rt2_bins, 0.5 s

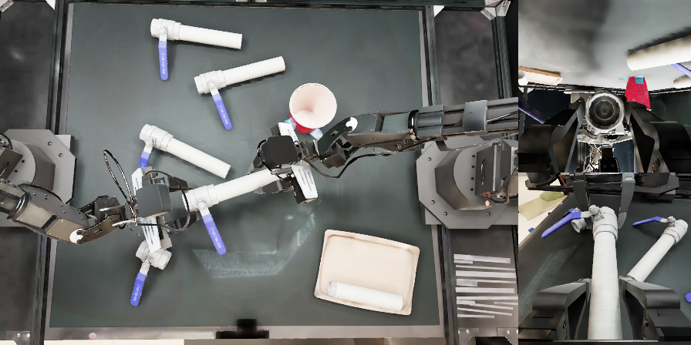R -16 -14 101, -31 75 -58, 94 32 -9, 32. L -53 101 96, 25 -82 -51, 95 32 -4, 42. Camera -116 6 863, 15 -3 -99, 0 -100 4

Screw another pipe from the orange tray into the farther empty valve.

0 128 128 104 130 130 127 255 128 132 107 133 110 124 255
